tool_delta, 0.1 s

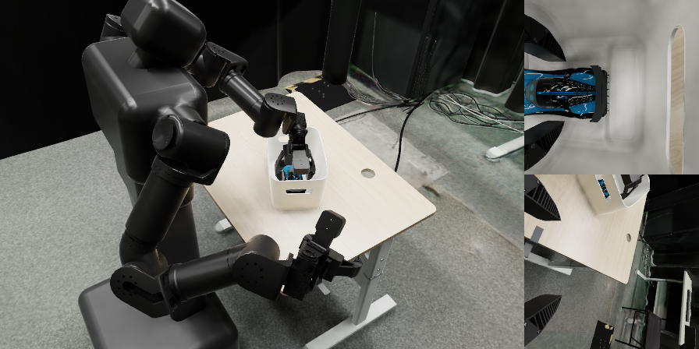R 189 900 660, 47 57 68, 81 2 -58, 94. L 108 1078 1079, 0 100 4, -100 0 -5, 81. Camera 1099, 0 70 72, 100 0 0

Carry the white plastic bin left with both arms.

L502501501500500500502
